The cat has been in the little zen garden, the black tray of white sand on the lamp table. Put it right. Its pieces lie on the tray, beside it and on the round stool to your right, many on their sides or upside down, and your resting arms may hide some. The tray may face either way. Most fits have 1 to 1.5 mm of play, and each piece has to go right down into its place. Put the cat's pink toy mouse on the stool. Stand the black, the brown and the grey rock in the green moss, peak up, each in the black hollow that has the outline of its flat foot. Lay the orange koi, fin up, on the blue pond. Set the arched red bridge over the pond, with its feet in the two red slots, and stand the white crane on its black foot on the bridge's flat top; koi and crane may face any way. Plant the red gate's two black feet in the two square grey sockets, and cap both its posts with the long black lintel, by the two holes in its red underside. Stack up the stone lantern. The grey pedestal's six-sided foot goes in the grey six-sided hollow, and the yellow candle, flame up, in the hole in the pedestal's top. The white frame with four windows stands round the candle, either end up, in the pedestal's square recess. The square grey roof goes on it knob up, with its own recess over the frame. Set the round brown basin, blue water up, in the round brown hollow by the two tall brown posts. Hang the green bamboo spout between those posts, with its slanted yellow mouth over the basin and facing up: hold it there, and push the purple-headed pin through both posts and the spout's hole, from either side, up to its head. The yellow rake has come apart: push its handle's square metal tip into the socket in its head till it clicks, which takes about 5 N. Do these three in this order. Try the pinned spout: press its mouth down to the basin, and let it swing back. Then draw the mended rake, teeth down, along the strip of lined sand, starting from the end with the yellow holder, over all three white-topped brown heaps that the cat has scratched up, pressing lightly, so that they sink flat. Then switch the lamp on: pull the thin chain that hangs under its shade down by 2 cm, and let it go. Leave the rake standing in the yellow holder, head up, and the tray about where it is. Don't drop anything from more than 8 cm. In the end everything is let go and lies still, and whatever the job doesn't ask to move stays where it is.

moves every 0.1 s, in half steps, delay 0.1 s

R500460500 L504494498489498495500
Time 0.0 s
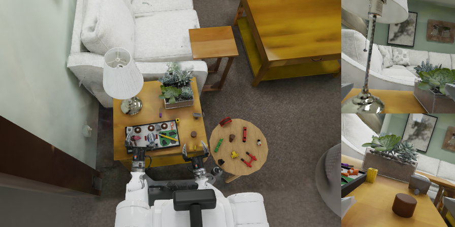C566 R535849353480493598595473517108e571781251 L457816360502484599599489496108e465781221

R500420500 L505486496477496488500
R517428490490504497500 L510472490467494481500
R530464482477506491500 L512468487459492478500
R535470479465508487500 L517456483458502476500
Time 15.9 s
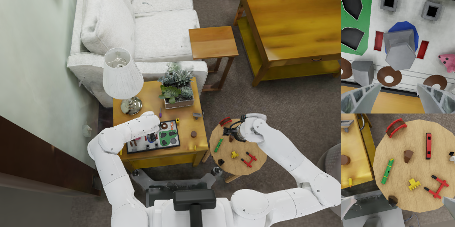C566 R585782341503598521599500484108e636717269 L470839371490597522408499462043e441711309

L565526520506490502500e545546513
L543530512503496500500e530544507
L518520503
L510508497
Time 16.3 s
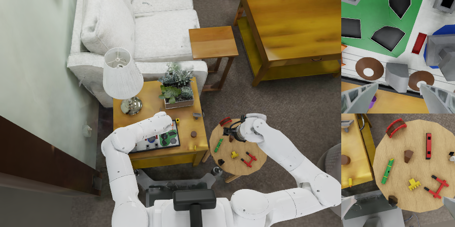C566 R585782341503598521599500484108e636717269 L481843375488596526410500456049e450718312

L503502500
L503502500
L504502498
L504502498
L504502498
L504502498
L504502498
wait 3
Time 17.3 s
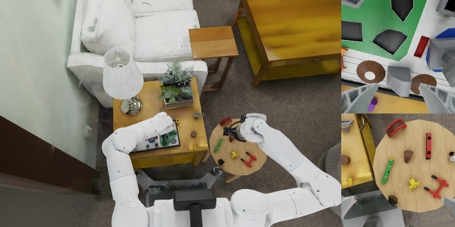C566 R585782341503598521599500484108e636717269 L481844375488596526410501456049e451720312

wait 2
L497520508504498501500
L495542514508498499500
L493550510
L489546505
L494528505
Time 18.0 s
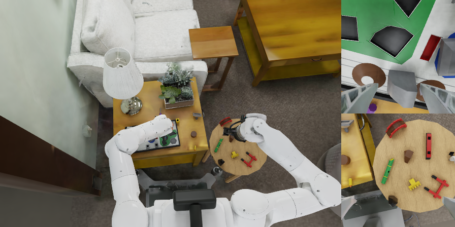C566 R585782341503598521599500484108e636717269 L481850378489595530410503456049e453724312

L496520502
L496508502
L497504500
L497500500500500500473
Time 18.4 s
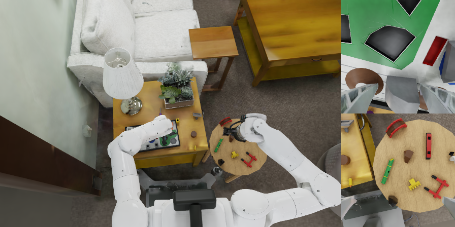C566 R585782341503598521599500484108e636717269 L480854378489595529410503456049e454727312

L498500499500500500473
L498500499500500500485
L497500500500500500491
L497500500500500500491
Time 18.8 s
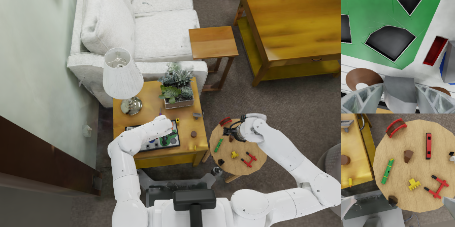C566 R585782341503598521599500484108e636717269 L481854379489595530410503456033e454727312

L497500500500500500491
L496488499
L496476499
L496460502
L496452505
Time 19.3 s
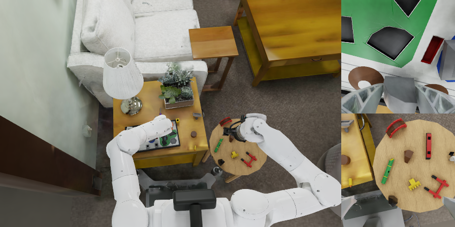C566 R585782341503598521599500484108e636717269 L481851378489595529410503456033e453725312

L496448505
L496446505
L498466503
L499484504
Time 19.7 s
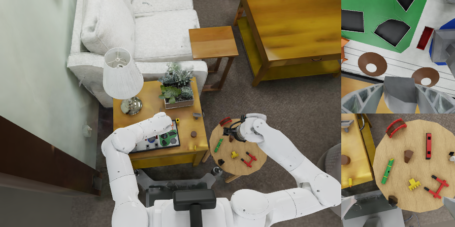C566 R585782341503598521599500484108e636717269 L481842378489595529410503456033e450719312

L494498501
L494498501
L494498501
L496498502
L496498502
L496498502
L497498500
L497498500
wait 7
R488504506510500507500 L518488493510508500490
R476506512518498516500 L537476487522516501490
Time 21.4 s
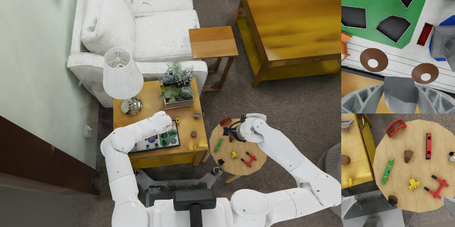C566 R585782341503598521599500484108e636717269 L480841378489595530410503456033e450718312

R471512513529494521488 L565462473533528502490
R467518515537492524488 L579450466540534502490
R463526510533484522481 L590446455540536502490
R459530512531476518487 L593446454542536504490
